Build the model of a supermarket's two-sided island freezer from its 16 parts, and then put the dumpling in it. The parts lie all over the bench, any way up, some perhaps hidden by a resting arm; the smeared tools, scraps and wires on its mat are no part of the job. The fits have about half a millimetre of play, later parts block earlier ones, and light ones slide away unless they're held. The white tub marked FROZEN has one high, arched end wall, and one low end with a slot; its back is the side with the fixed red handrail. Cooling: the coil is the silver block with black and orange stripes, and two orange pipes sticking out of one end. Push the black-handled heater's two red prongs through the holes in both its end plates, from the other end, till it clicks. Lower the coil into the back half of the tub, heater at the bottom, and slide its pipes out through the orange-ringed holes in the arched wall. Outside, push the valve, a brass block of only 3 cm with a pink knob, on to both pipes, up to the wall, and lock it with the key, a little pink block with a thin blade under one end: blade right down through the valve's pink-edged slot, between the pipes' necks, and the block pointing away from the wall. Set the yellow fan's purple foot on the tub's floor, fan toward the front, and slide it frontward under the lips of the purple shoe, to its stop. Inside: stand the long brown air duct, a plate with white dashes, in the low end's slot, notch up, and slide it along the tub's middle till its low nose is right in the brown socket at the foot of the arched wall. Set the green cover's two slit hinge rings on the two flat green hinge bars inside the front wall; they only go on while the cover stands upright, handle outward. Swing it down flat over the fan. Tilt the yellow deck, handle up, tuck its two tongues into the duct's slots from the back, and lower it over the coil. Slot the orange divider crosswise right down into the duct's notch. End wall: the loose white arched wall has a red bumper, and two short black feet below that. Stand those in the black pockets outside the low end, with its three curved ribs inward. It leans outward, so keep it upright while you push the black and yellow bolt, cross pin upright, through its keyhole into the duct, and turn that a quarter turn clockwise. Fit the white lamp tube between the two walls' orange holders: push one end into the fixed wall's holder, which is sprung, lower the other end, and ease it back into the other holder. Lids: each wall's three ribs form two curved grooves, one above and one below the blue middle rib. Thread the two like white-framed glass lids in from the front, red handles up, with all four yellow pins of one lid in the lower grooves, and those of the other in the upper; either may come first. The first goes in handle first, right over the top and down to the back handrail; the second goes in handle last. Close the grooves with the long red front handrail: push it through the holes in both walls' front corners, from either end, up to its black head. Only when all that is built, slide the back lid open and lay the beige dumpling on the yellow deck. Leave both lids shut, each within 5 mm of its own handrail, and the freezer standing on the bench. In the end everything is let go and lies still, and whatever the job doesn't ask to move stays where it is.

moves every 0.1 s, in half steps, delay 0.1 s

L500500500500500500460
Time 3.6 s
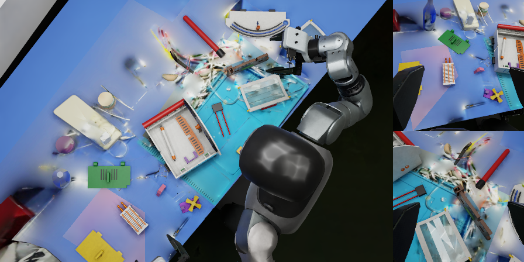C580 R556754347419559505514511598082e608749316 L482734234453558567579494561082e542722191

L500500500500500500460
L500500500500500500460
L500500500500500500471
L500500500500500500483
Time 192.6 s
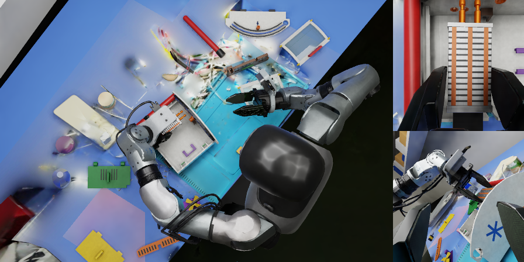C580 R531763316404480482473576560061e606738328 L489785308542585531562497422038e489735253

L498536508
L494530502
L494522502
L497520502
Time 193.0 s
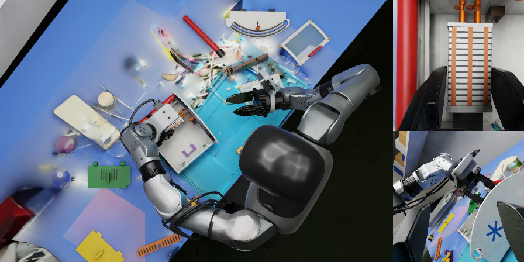C580 R531763316404480482473576560061e606738328 L490790311541586531564497423038e491738257

L498520501
L498518501
L498514501
L501514504
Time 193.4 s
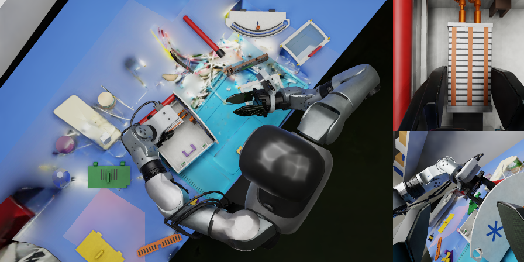C580 R531763316404480482473576560061e606738328 L490793311541586531564497423038e492740258

L504512507
L503508505
L501504502
hold
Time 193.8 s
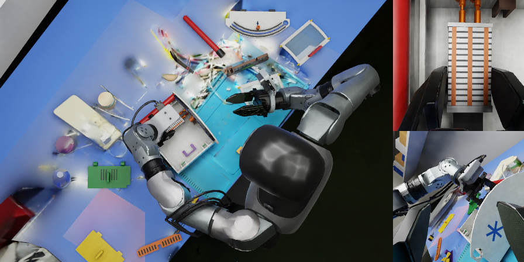C580 R531763316404480482473576560061e606738328 L490795311541586531564498423038e493741259

hold
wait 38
L499500503
L499502503
hold
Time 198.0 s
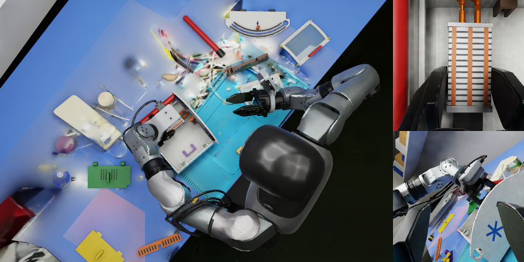C580 R531763316404480482473576560061e606738328 L490795312540586531564498423038e493741259

hold
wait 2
L504500502
L506500506
L510500508
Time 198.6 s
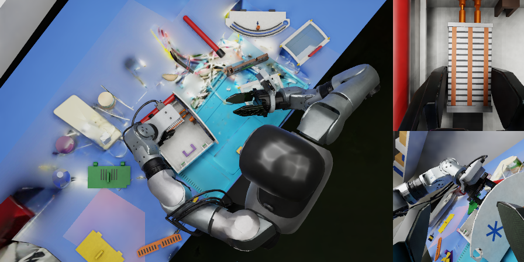C580 R531763316404480482473576560061e606738328 L490796312540586531564498423038e494741260

L509500506
L510500508
L510500508
L509500506
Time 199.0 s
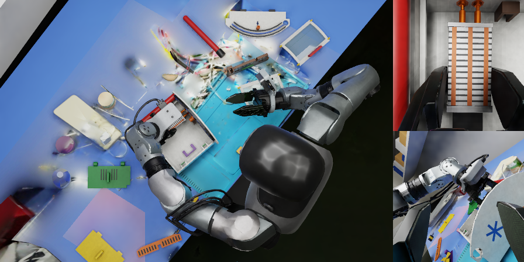C580 R531763316404480482473576560061e606738328 L491796313540586531564498423038e494741260

L508500504
L504500502
hold
hold
